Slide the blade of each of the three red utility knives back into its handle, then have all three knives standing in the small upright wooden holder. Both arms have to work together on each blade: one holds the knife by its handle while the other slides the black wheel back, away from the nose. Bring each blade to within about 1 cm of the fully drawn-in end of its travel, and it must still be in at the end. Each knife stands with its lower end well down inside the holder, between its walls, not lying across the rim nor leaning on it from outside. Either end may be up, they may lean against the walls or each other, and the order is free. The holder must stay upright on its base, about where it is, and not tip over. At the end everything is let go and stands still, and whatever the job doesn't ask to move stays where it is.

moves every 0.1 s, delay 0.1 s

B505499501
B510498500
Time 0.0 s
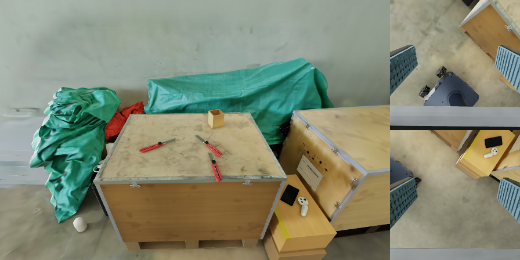C534 R622583316496595531579484560086 L373582315501595531573479565085 E500534

B514497500
B517496500
B518496500
B518496500
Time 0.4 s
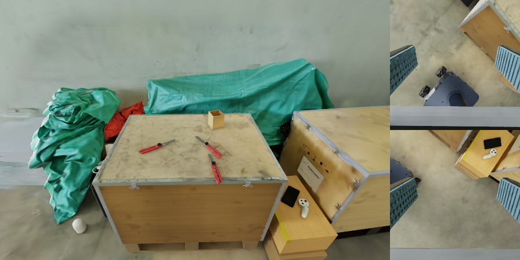C534 R625585308496595531579484559086 L375584309501595531574479564085 E500534

B519496500
B518495500
B518495500
B518495500
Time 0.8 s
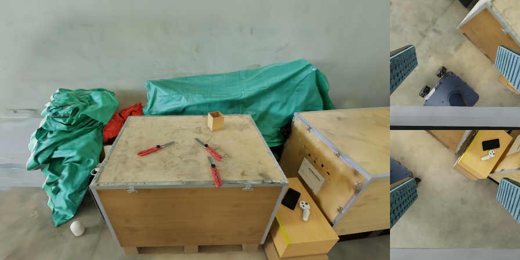C533 R624585312496595531578484560086 L375584311501595531573479565085 E500534

B518496500
B519496500
B519496500
B519496500
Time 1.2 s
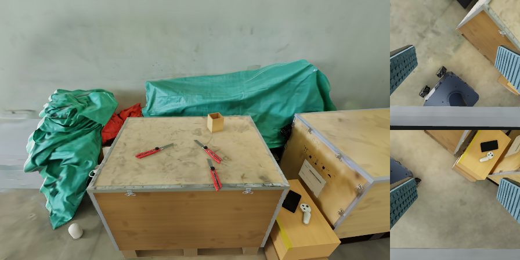C533 R624582311497595531579484559086 L374582312501595531574479564085 E500534

B518495500
B518495500
B518495500
B518496500
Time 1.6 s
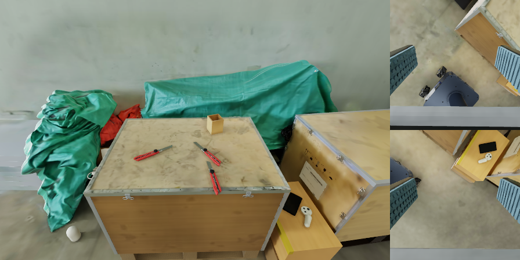C534 R626584314496595531579484559086 L376584314501595531574479564085 E500534

B518496500
B518496500
B518496500
B518495500
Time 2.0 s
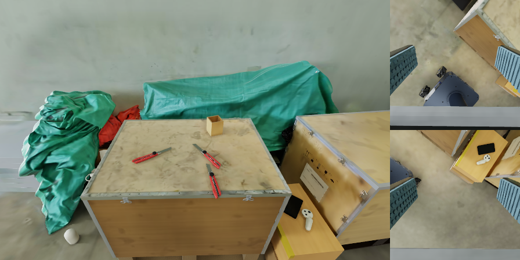C534 R624586314496595531578484560086 L374586313501595531573479565085 E500534

B518495500
B518495500
B518496500
B518496500
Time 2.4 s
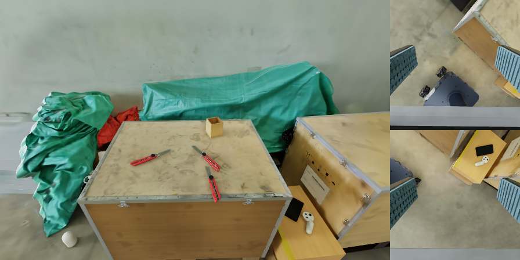C533 R622584318496595531578484561086 L372583313500595531572479566085 E500534

B518496500
B519496500
B519495500
B519495500
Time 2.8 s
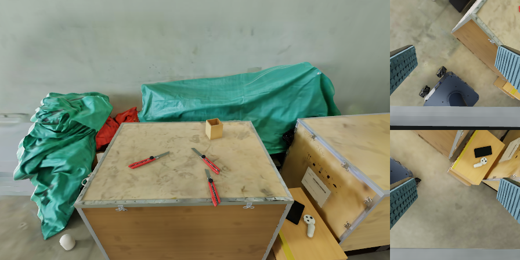C533 R624583314496595531578484560086 L375582313501595531573479565085 E500534

B518495500
B518496500
B518496500
B518496500
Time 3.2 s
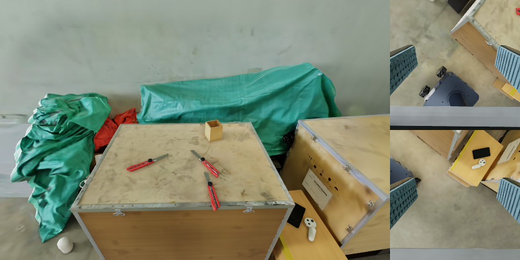C534 R623587315496595531578484560086 L373586314501595531573479565085 E500534

B518496500
B518495500
B518495500
B518495500
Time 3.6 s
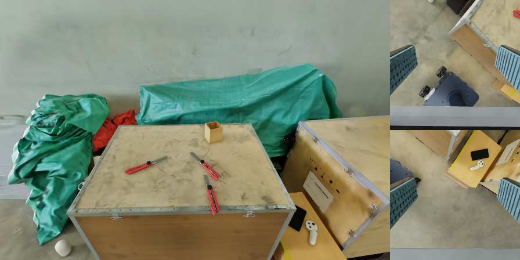C533 R623583316496595531579484559086 L373583317501595531574479564085 E500534

B518496500
B518496500
B518496500
B519495500
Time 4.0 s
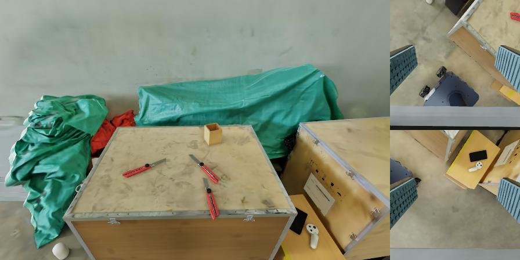C533 R625584314496595531579484559086 L375584314501595531573479564085 E500534

B519495500
B519495500
B518496500
B518496500
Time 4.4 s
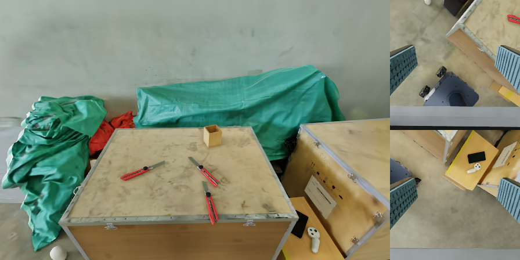C534 R624585315496595531579484560086 L374585315501595531573479565085 E500534

B518496500
B518496500
B518495500
B518495500
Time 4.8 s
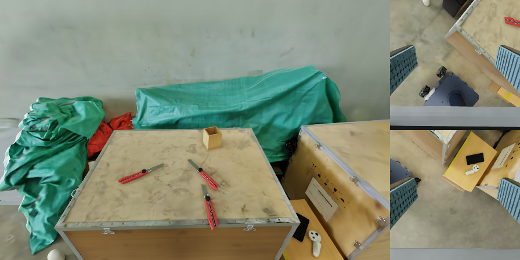C533 R627585313496595531578484560086 L377585311501595531573479565085 E500534

B518495500
B518496500
B518496500
B518496500
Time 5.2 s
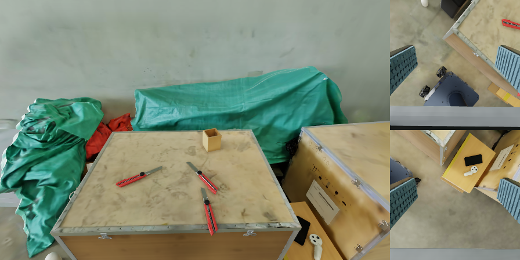C534 R620584311496595531578484560086 L370583310501595531573479565085 E500534

B518496500
B519495500
B519495500
B519495500
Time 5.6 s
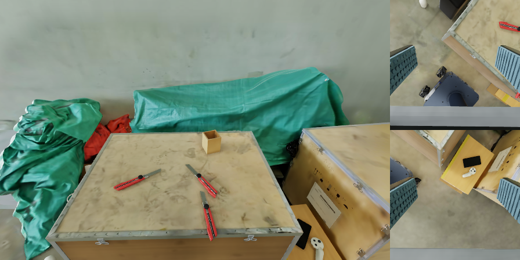C534 R625587313496595531579484559086 L375586313501595531574479564085 E500534

B518496500
B518496500
B518496500
B518495500
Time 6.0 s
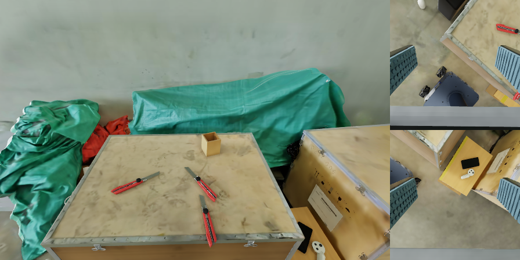C534 R623583315496595531579484560086 L373583314501595531573479565085 E500534

B518495500
B518495500
B518496500
B518496500
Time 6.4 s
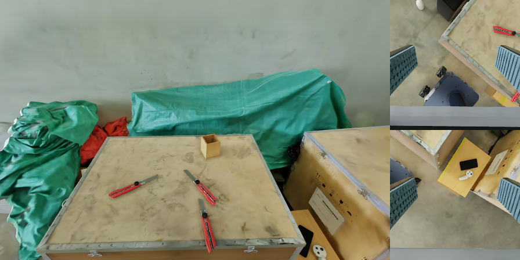C533 R625584316496595531578484560086 L376584314501595531573479565085 E500534

B518496500
B518496500
B518495500
B518495500
